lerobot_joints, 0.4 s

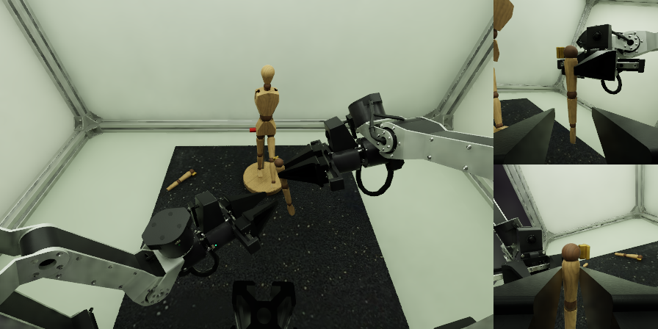R joints 15 91 65 -30 -72 -38, 284 -45 238, -8 96 -26, 95 0 -30, 16. L joints -48 89 18 75 6 -22, 245 -12 198, 57 -82 6, -77 -51 38, 39. Camera -44 9 591, 70 4 -71, 3 -100 -3
{"right_j1.pos": 14.9, "right_j2.pos": 90.9, "right_j3.pos": 64.7, "right_j4.pos": -30.1, "right_j5.pos": -71.8, "right_j6.pos": -38.3, "right_grip.pos": 18, "left_j1.pos": -47.9, "left_j2.pos": 89.4, "left_j3.pos": 18.3, "left_j4.pos": 75.0, "left_j5.pos": 6.0, "left_j6.pos": -22.1, "left_grip.pos": 44}

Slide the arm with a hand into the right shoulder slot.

{"right_j1.pos": 14.8, "right_j2.pos": 90.6, "right_j3.pos": 64.7, "right_j4.pos": -30.2, "right_j5.pos": -72.1, "right_j6.pos": -38.5, "right_grip.pos": 0, "left_j1.pos": -47.9, "left_j2.pos": 89.4, "left_j3.pos": 18.3, "left_j4.pos": 75.0, "left_j5.pos": 6.0, "left_j6.pos": -22.1, "left_grip.pos": 44}
